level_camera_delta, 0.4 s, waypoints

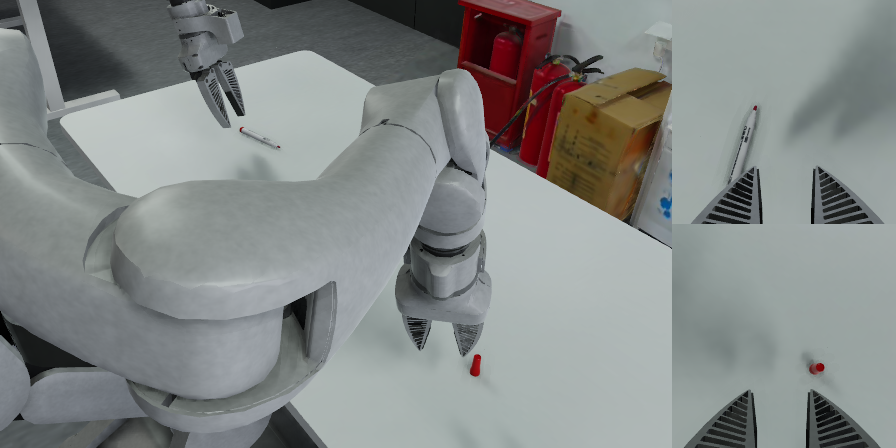R 133 621 588, 11 95 29, 97 -4 -24, 44. L -215 625 1222, 29 95 -10, -43 4 -90, 44. Camera 707, 0 59 80, 100 0 0

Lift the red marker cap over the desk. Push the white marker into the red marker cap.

R539495510489488503493 L528496533504519509494
